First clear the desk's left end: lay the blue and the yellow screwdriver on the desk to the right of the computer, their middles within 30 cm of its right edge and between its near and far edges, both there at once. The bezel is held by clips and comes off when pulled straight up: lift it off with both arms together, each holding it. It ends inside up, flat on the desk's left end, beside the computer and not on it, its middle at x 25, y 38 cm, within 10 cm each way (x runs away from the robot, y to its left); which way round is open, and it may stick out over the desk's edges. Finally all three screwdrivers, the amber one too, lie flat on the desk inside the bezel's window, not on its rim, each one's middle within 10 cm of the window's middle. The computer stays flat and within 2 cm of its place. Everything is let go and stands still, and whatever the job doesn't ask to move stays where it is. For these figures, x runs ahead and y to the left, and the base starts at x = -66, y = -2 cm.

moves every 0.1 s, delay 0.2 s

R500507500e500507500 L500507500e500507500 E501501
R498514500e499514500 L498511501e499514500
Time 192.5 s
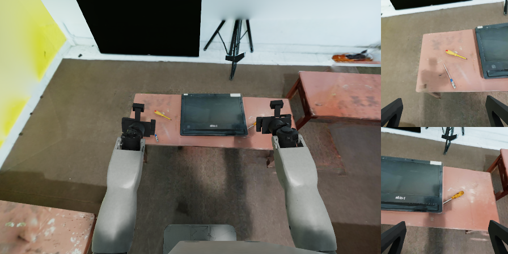C562 R591685358509562578599485500089e581654207 L447688357492564577599515497089e454654206 E500562

R498520500e499520500 L498517501e499520501
R498522500e499522500 L499520501e499522500
R498522500e500522500 L498521501e499522500
R498523500e500523500 L498521501e499522500
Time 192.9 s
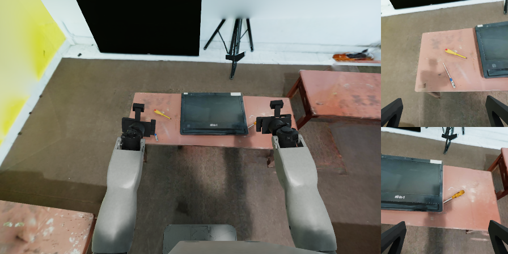C562 R587682359509562578599485500090e578651208 L443685357492564577599515497089e450651207 E500562

R499523500e500523500 L498521501e499523500
R499523500e500523500 L498521501e499523500
R499523500e500523500 L498521501e499522500
R500522500e500522500 L499521500e499522500
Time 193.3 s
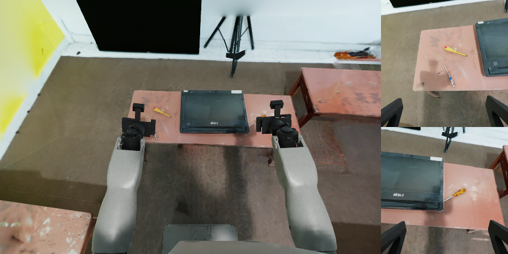C561 R591683360509562578599485500090e582652209 L448686359493564577599515497089e454652209 E500562

R500522500e500522500 L499521500e499522500
R499523500e499523500 L499522500e500523500
R499522500e499523500 L499522500e500523500
R499522500e500523500 L499522500e500523500
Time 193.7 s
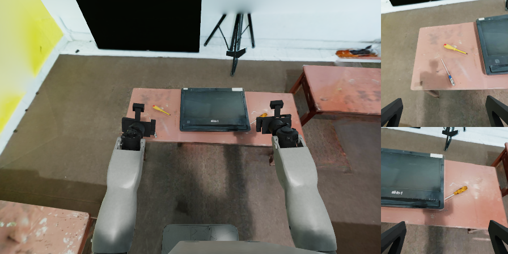C561 R585682359510562578599485499090e576650208 L442685358493564577599515497089e448650208 E500562

R499523500e500522500 L500522500e499522500
R499523500e500522500 L500523500e499522500
R499522501e500522501 L499522500e499522500
R499522500e500523501 L499522500e500523500
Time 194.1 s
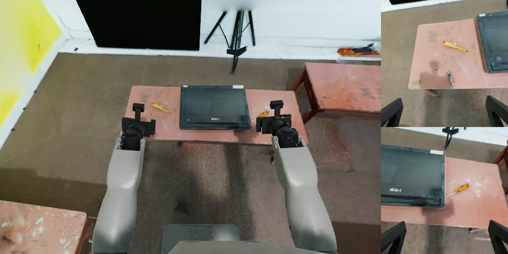C562 R587684362509562578599485500090e579652211 L444687360492564577599515498089e451652209 E500562

R499522500e500523500 L500522500e500523500
R500522501e500523501 L500523500e500523500
R500523501e500522501 L499523500e500522500
R499522501e500522500 L499523500e500522500
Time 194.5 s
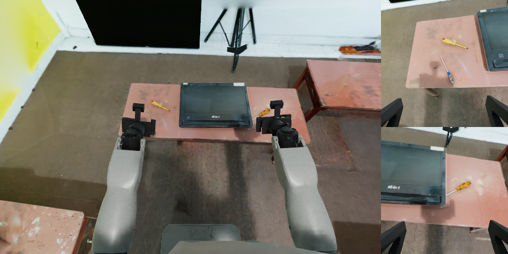C561 R583687361509562578599485500090e574655210 L440690360493564577599515497089e446655210 E500562

R499522500e499523500 L499522500e500522500
R500522500e500523500 L499522500e499523500
R499522501e500523501 L500522500e500523500
R499523500e500523500 L500522500e500523500
